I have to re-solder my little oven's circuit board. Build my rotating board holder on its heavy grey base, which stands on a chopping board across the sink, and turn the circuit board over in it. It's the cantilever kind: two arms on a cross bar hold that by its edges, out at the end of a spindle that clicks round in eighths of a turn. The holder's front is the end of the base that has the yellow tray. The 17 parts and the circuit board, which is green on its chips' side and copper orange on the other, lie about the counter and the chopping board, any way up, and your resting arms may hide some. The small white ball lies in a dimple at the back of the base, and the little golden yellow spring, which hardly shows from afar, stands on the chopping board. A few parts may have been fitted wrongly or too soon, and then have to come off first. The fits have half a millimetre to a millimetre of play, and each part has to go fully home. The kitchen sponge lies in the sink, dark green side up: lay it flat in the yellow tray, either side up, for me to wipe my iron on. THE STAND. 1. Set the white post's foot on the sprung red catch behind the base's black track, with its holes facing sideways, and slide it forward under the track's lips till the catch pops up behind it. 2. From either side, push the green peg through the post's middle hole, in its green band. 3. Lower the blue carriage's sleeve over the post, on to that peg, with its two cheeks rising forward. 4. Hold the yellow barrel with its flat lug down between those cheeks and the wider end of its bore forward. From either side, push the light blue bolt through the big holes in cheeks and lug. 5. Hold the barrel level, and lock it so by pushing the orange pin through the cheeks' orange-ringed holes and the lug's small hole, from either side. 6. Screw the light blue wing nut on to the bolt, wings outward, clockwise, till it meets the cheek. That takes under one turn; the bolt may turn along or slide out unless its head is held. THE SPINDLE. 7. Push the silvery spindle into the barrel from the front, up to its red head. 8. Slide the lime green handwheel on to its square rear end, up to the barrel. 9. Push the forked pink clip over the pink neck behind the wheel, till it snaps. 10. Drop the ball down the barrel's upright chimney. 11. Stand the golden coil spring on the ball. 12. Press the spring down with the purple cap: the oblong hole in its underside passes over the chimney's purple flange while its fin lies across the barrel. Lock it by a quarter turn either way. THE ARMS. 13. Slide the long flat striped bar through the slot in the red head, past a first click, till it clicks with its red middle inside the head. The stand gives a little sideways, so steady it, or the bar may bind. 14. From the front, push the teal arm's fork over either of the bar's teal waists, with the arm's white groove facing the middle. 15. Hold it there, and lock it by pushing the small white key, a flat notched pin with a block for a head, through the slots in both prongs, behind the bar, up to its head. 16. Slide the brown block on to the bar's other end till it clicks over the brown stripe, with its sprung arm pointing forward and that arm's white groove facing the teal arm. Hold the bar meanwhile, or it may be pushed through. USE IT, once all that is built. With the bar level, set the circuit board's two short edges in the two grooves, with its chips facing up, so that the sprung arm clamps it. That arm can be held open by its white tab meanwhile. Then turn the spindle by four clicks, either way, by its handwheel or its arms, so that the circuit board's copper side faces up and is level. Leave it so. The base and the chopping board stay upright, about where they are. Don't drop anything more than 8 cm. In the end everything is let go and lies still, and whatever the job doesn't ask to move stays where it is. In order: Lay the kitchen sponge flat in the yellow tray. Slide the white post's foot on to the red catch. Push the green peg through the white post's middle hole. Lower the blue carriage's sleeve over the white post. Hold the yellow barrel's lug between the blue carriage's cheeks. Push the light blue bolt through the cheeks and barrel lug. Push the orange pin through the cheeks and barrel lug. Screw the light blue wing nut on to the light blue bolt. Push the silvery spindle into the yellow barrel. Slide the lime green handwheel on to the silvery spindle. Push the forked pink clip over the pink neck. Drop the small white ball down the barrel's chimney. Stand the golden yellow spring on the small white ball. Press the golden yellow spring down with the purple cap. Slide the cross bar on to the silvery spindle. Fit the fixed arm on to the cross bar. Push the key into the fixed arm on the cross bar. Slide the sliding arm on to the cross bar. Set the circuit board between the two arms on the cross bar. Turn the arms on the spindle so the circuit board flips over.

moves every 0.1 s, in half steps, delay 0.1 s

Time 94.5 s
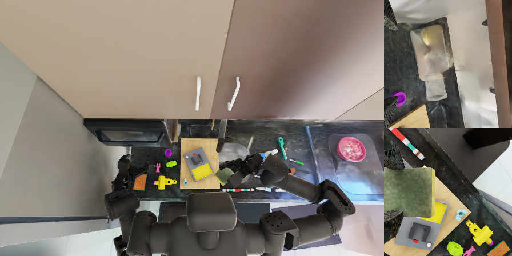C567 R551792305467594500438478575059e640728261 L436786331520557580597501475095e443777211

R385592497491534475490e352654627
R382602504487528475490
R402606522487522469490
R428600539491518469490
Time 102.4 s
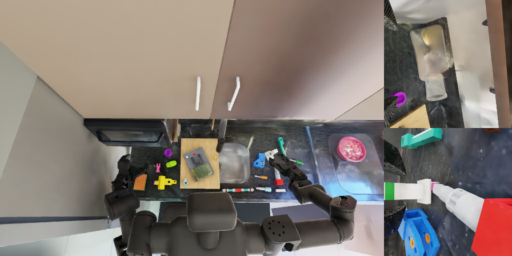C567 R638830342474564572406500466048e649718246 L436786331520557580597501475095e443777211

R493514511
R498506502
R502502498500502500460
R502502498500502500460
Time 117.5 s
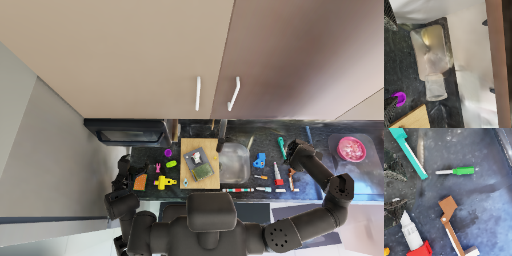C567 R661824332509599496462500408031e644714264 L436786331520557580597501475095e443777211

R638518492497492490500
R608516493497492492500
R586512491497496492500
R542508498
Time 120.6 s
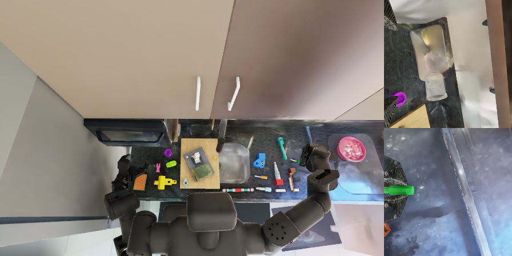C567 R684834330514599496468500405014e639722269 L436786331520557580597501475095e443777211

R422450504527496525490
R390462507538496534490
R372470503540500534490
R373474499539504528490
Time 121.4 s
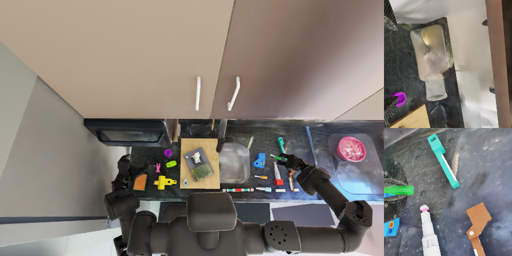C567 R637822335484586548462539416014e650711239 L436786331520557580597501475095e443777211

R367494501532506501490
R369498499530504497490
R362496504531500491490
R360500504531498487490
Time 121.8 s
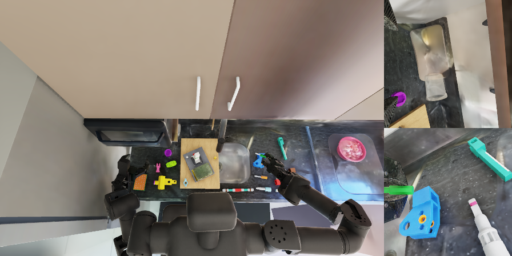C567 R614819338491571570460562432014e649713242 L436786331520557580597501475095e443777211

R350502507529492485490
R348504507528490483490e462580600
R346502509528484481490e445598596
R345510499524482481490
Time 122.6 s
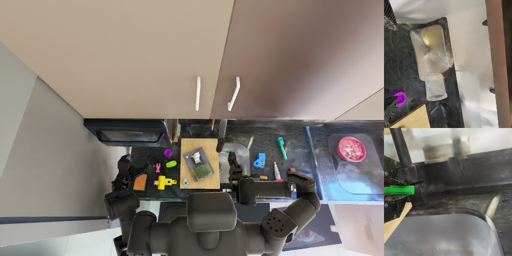C567 R559815345488536592496593463014e628740275 L436786331520557580597501475095e443777211

R372496509522464484490
R384488510521464488490
R424494500511478493490
R457496494504492498490
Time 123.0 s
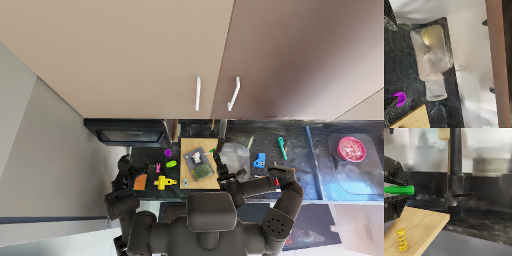C567 R537814346470526592510596476015e616745284 L436786331520557580597501475095e443777211

R481500496
R494502497e491500509
Re495496507
hold
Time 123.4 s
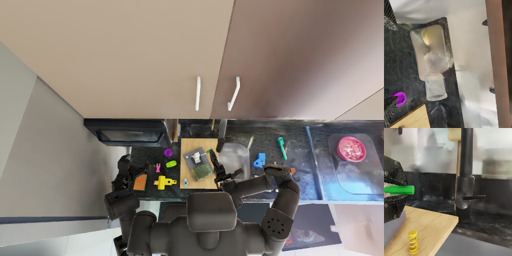C567 R535814345470526592511596476015e613746285 L436786331520557580597501475095e443777211

hold
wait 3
R494500499500508498490
R488498497502514498490
R483500494500508502490
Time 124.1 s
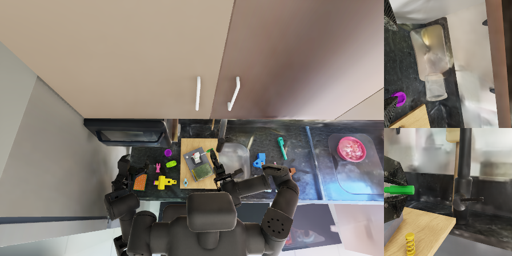C567 R535813346474525593511597477015e611747285 L436786331520557580597501475095e443777211

R493506493
R502504498
R504504498
R504502498
R502502500
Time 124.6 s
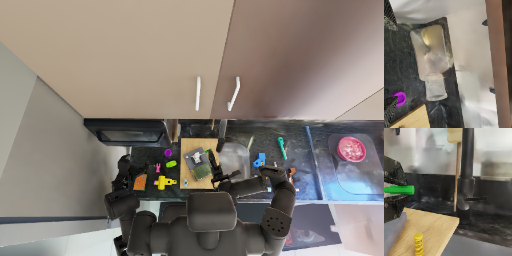C567 R534814345475526593510597476014e609750284 L436786331520557580597501475095e443777211

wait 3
R498500498
R494500497
R491500495
R491502495
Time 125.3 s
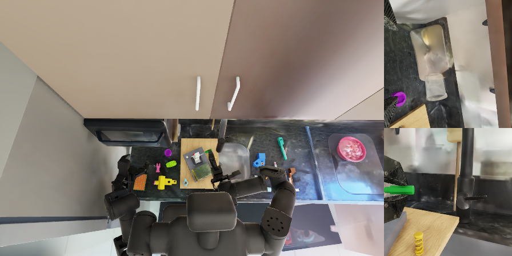C567 R533814344475526593510597476015e609750284 L436786331520557580597501475095e443777211

R494502497
R494500499
R492498499
R492500497e485498510
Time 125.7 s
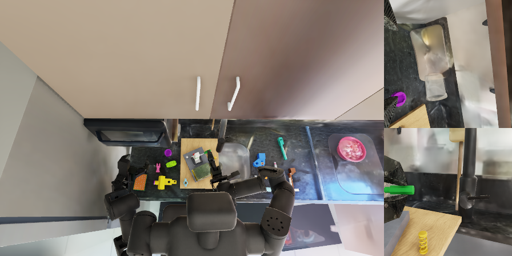C567 R532814344475526593510597476015e608751284 L436786331520557580597501475095e443777211

R491500495e485498512
R490498499
R492500497
R492500499
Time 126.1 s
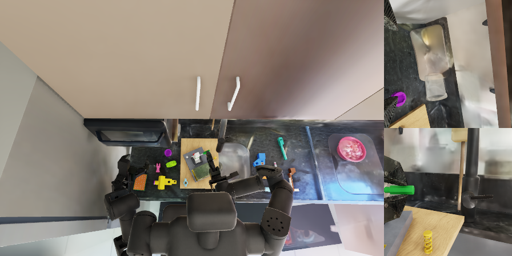C567 R530814343475526593510597476014e606751285 L436786331520557580597501475095e443777211

R492500497
R492498497
R494500497
R492500497e485498510
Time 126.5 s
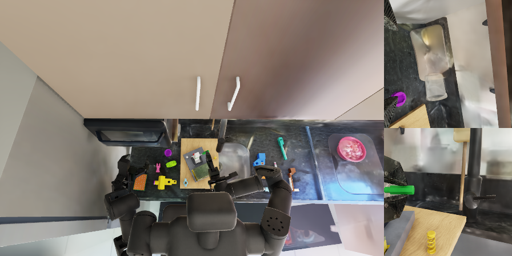C567 R529814342475526593510597476014e604752286 L436786331520557580597501475095e443777211

R492500497e483496512
R490498497
R490498497
R492500497
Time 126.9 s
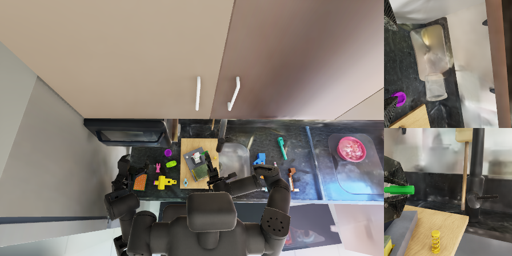C567 R528814342475526593510597476015e603752287 L436786331520557580597501475095e443777211

R492500497
R492500497
R492500497e485496510
R492500497e483494512
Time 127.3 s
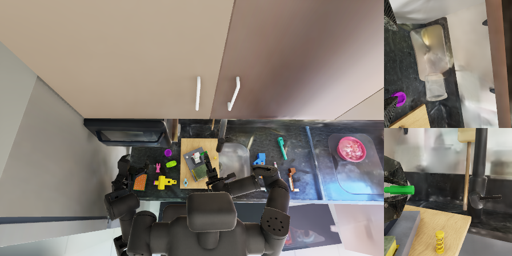C567 R526814341475526593510597476015e601752287 L436786331520557580597501475095e443777211

R490498499
R492498497
R492500497
R492500497
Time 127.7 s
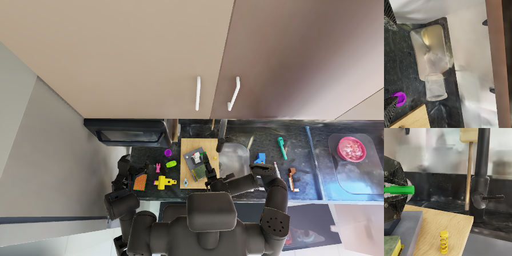C567 R524814340475526593510597476015e599752288 L436786331520557580597501475095e443777211

R492500497e483496510
R492500497e483492514
R492500499
R494500499
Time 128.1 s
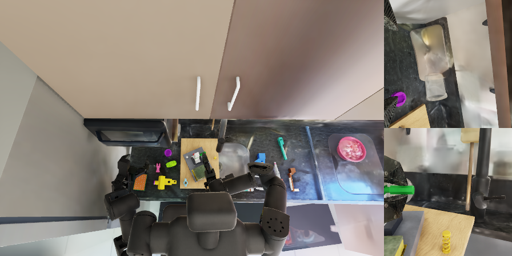C567 R524814340476525594510597476014e598751289 L436786331520557580597501475095e443777211

R500500500
hold
hold
hold
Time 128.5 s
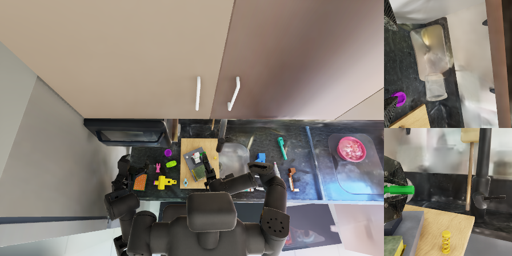C567 R524814340475526593510597476015e598751290 L436786331520557580597501475095e443777211

hold
R500500500500500500514
R500500500500500500512
R500500500500500500510
hold
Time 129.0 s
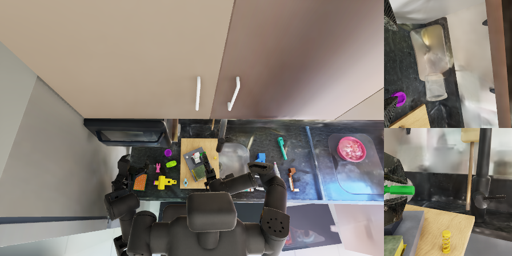C567 R524814340475526593510597476023e598751290 L436786331520557580597501475095e443777211

hold
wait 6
R504494481
R509490465
R515492452498502502500
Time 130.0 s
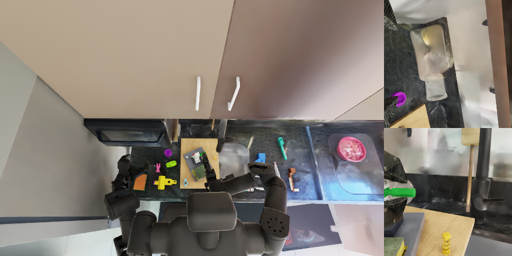C567 R524813338475525594510597477025e599751289 L436786331520557580597501475095e443777211

R521490452496504504500
R531490467491508511506
R537488484490510517506e541484492
R542484496492512521509e546474495
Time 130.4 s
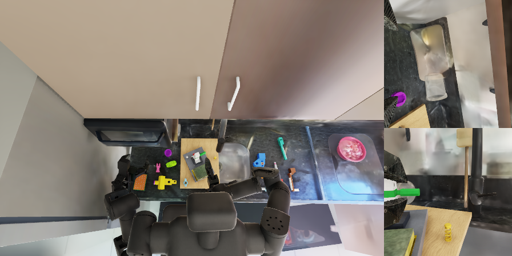C567 R529810330477527593501596472029e606753284 L436786331520557580597501475095e443777211

R542482502492512521506
R548484501488514523509
R556484500486516525507
R572480501485522532512
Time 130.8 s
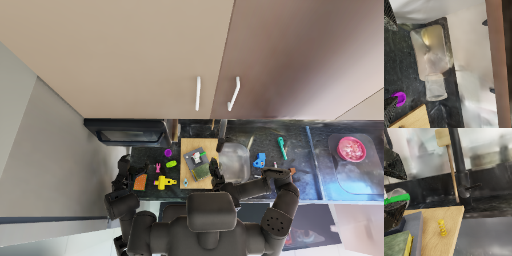C567 R538807330481531593482592466038e617747280 L436786331520557580597501475095e443777211

R584480500484526538510
R599486500482530540514
R608492497480532540510
R616502496480536540514
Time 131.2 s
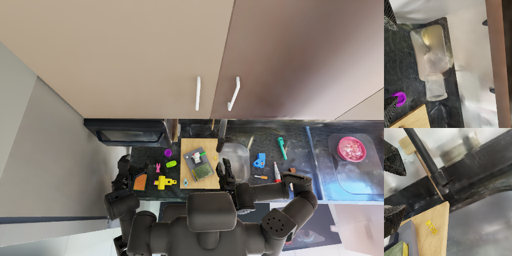C567 R554804329488539591449576460052e633737269 L436786331520557580597501475095e443777211

R620512494480538538511
R626530489480540536516
R630542489479540534511e543454411
R633558487479540532517
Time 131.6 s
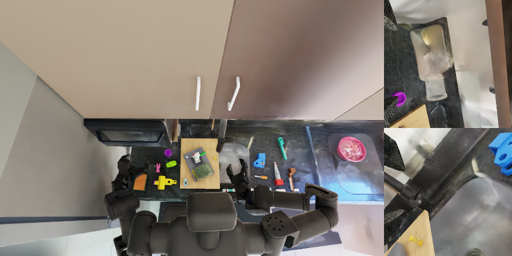C567 R576808328498550587420551469068e645727254 L436786331520557580597501475095e443777211

R633566483479542532512
R627568481477540532515
R621562486477538534510
R613548489475536535507
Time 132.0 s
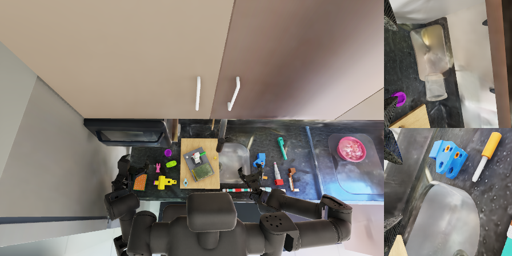C567 R599821325505564576404523487084e649719243 L436786331520557580597501475095e443777211

R605536489474534537500
R580516498481524528500
R563502504488518519500
R530498503493508511500
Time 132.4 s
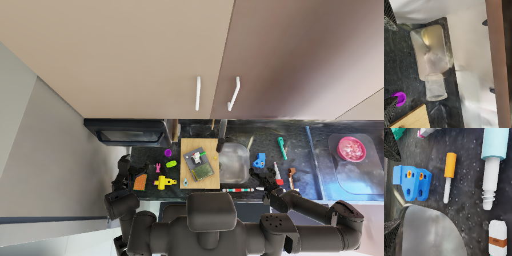C567 R614827323502577564400500503087e650713238 L436786331520557580597501475095e443777211

R515496505
hold
hold
hold
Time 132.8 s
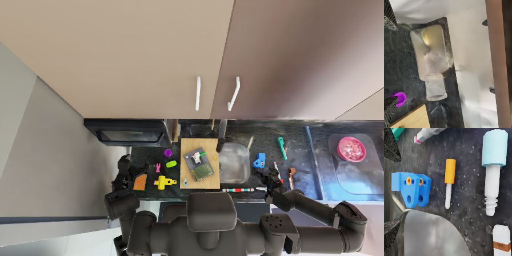C567 R616826323502577564400499504087e650713238 L436786331520557580597501475095e443777211

R504518516
R503536532
R497538534
R495532533
R499528526
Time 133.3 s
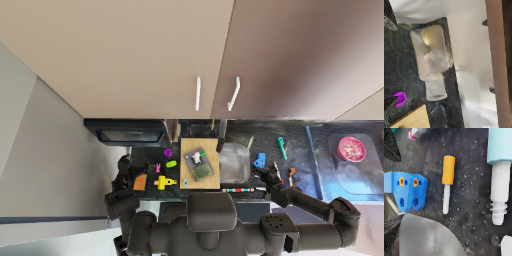C567 R617833329502577563400500504087e649717242 L436786331520557580597501475095e443777211

R498524522
R497514512
R496504504
R498500500500502500460
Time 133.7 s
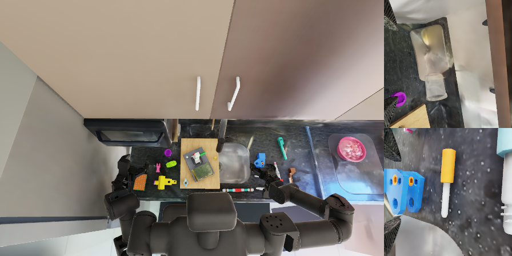C567 R617836332502577563400500504087e648720245 L436786331520557580597501475095e443777211

R498500500500502500460
R496500500500500500460
R496500500500500500460
R498500500500500500460
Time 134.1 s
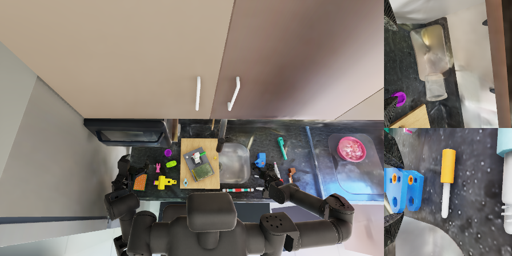C567 R617836332503577563400500505069e648720245 L436786331520557580597501475095e443777211

R498500500500500500460
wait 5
R500480500
R500458500
R502434504
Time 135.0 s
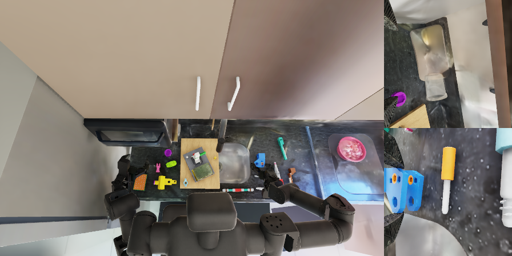C567 R616833331502578563400500504069e649718243 L436786331520557580597501475095e443777211

R502424504500500502490
R454432501496494522490
R409440499490488541490
R390440487491486547490
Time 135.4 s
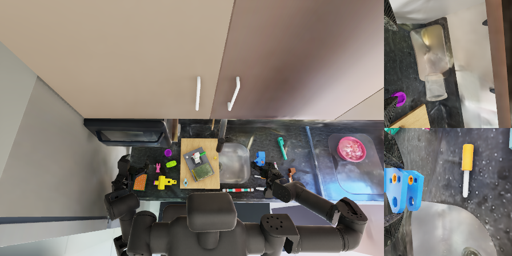C567 R606821329487580558401484500069e650711238 L436786331520557580597501475095e443777211

R396432482493488547490
R396436468491488549490
R398436470493490549490
R398438468493490549490
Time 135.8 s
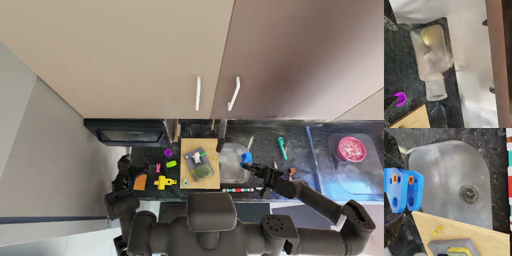C567 R583808324454573551414450494069e651708236 L436786331520557580597501475095e443777211

R394440468493488549490
R391442477493486551490
R386446481491486551490
R385452492489486551490
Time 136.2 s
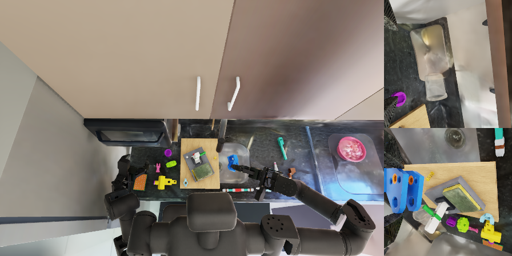C567 R560796318426553541439421491069e650710239 L436786331520557580597501475095e443777211

R381456498487486552490
R378464510487484552490
R375468517487484552490e463600574
R388478525486486546490e453606569
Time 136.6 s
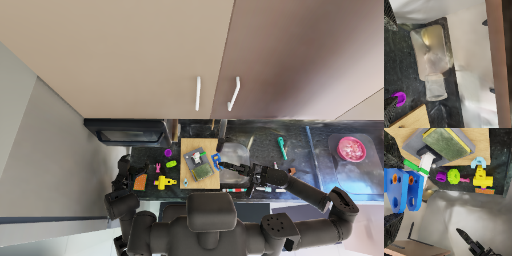C567 R536787320408525528472404493069e646722252 L436786331520557580597501475095e443777211

R398486528484488542490
R416498529487490531490
R429498531491492527490
R462510520495496515490
